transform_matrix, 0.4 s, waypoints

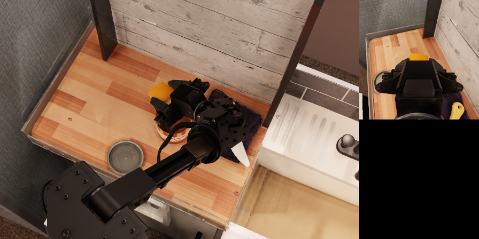R 318 24 131, 23 77 -60, 96 -28 1, 32. Camera 22 -147 866, 34 17 -93, 45 -89 0
matrix: 0.156 0.960 0.233 0.318 0.576 -0.280 0.768 0.024 0.802 0.015 -0.597 0.131; gripper: 0.032

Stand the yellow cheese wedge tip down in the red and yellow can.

matrix: 0.147 0.955 0.257 0.321 0.482 -0.296 0.825 0.013 0.864 0.003 -0.504 0.089; gripper: 0.000
